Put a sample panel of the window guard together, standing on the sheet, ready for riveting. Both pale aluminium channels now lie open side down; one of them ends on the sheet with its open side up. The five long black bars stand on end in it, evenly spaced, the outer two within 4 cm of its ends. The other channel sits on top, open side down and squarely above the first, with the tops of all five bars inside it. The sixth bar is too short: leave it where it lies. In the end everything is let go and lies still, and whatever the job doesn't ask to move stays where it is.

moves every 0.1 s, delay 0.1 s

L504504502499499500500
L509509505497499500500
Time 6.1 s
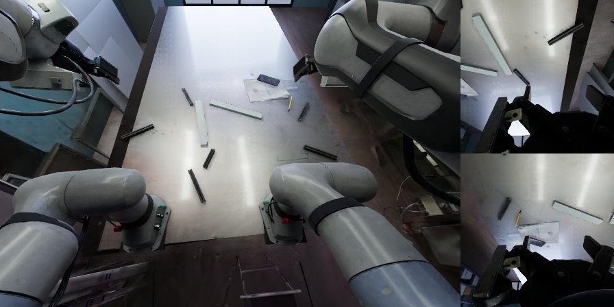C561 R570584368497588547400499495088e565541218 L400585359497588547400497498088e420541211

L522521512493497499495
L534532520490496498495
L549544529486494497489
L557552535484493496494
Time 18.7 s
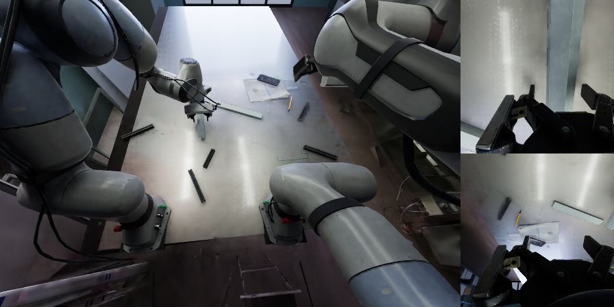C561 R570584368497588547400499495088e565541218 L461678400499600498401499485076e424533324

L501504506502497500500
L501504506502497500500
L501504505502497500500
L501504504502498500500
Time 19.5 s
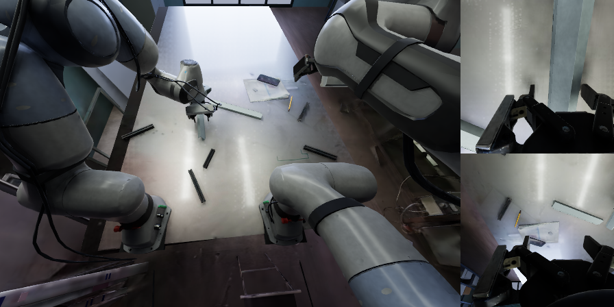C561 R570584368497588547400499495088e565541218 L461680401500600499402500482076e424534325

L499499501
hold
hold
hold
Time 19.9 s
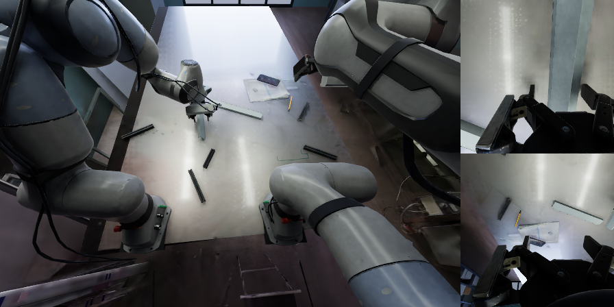C561 R570584368497588547400499495088e565541218 L461680402499600500402499483076e424534325

L498497499
L496495499
L492489498500502500500
L487483497
L481479495500503500500
L476476492500504500500
L473480488499505500500
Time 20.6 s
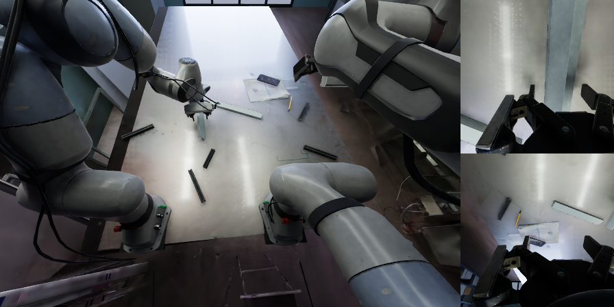C561 R570584368497588547400499495088e565541218 L459678404499600501402500482076e423533324

L472485484498504500500
L475491482497503500500
L479495482497503499500
L482497483498503499500
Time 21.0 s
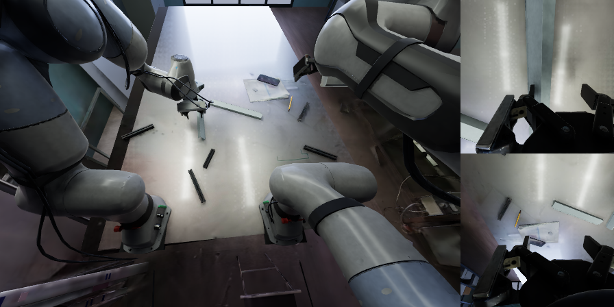C561 R570584368497588547400499495088e565541218 L451675403498600502401499483076e421531321

L484499485498503499500
L486499486499503498500
L488499489499503498500
L490498490
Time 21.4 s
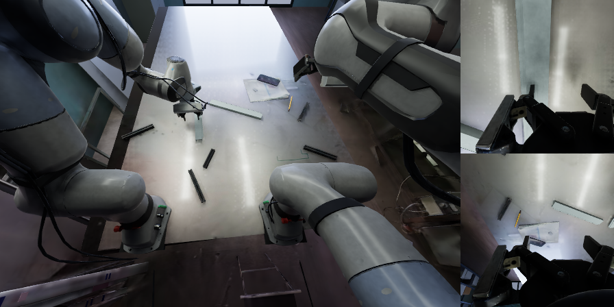C561 R570584368497588547400499495088e565541218 L446677401498600500401498484076e419530321

L492497490
L497497491
L502497491
L512495493
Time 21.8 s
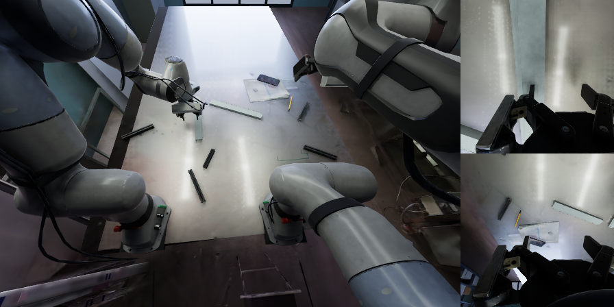C561 R570584368497588547400499495088e565541218 L445677401498600500401498484077e419530321

L522494494
L532496496
L538497499
L532503500
L524509500
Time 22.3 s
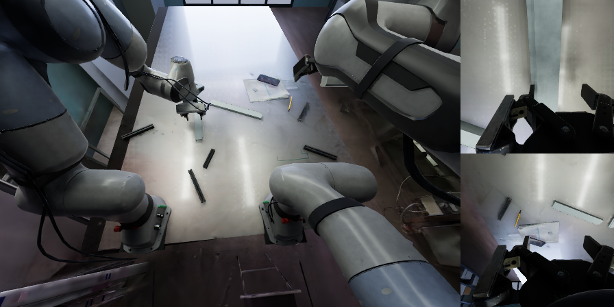C561 R570584368497588547400499495088e565541218 L454676401499600502401499487077e421531322

L514512499
L506513499
L503509500
L502505500
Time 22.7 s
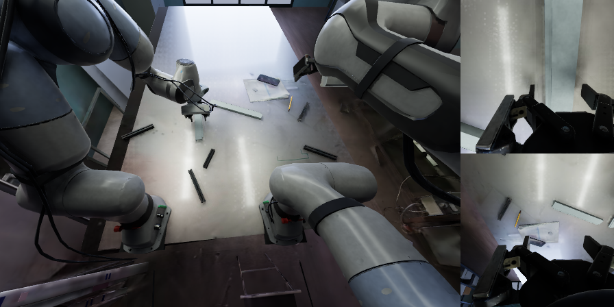C561 R570584368497588547400499495088e565541218 L457679401499600500401499487077e423532323

L502502501
hold
hold
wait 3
L501500499500499500460
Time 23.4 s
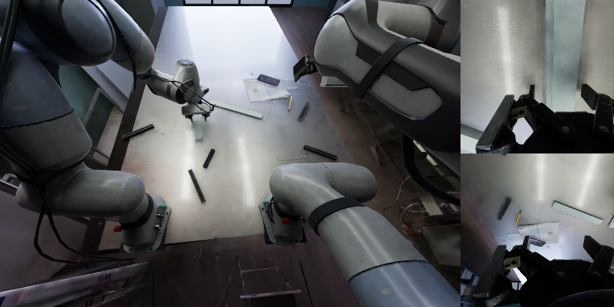C561 R570584368497588547400499495088e565541218 L457679401499600500401499487077e423533324

L501500499500499500460
L501500499500499500460
L501500500500500500460
L500499500500500500460
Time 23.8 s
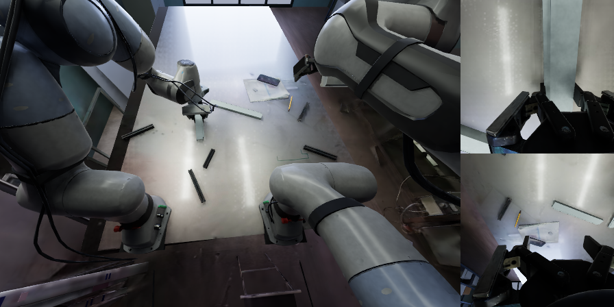C561 R570584368497588547400499495088e565541218 L457680401499600500401499486046e423533324

L500499500500500500460
L500493500500500500460
L500487500
R495502504499499503500 L501469498500500498490
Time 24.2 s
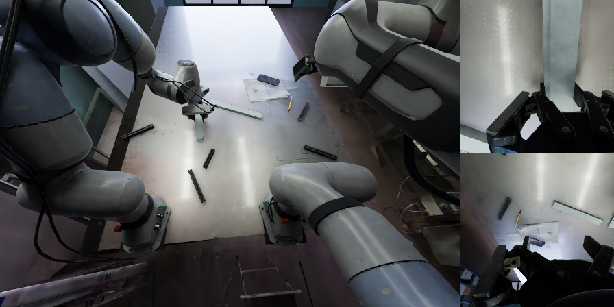C561 R570584368497588547400499495088e565540218 L458679401499600500401499486046e423532323

R491504508498499505500 L502451496500500497490
R477511520496497514500 L507429489500501491490
R462515532494495521500 L510412482500503485490
R449521546492492529500 L511404473502504478490
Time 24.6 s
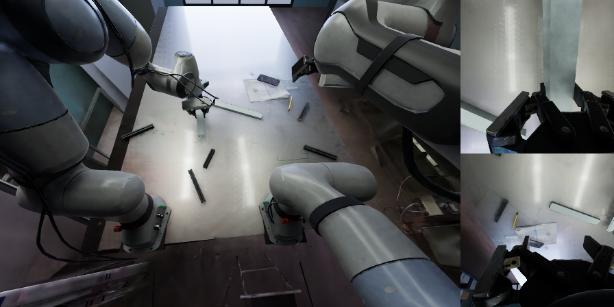C561 R567586370491589545400493494088e567538221 L461669403506600501402506483046e423529318

R441524556490490533500 L510403465503505474490
R439526562488489535494 L509415461504505472490
R439527565488489535494 L509427461505505470490
R443526560488490532493 L509449466506505468490
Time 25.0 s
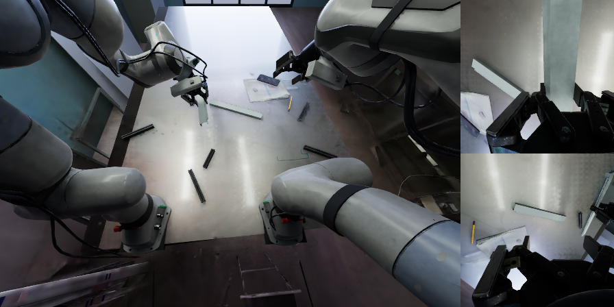C561 R547595384452581533412453487082e581525244 L470638397540591502410540485046e421518298

R447525555490491530500 L509467471506504466490
R451524542491493528500 L507484476506504465490
R454523531492493526500 L506493480506504463490
R459521520493493524500 L506496483506503462490
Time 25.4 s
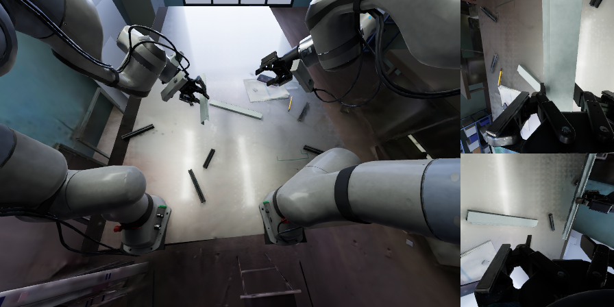C561 R533604396429567521430429487081e585518269 L474630390568573505427568489046e420516289

R463518515494493522500 L508497486506503461490
R468516511496494519500 L509498488506502460490
R472515510497495517500 L510499490506502459490
R474515509497496515500 L509499493506501462490
